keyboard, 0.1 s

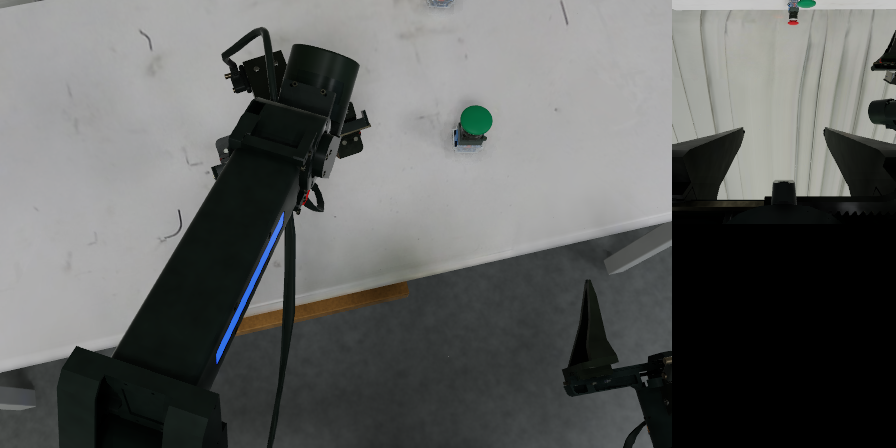R 273 572 121, -17 3 99, -99 1 -17, 84. L -57 688 313, -15 89 43, -94 1 -34, 76. Camera 817, 0 95 30, 100 0 0

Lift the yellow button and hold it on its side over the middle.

L> f1 w1 k2 l1 x1
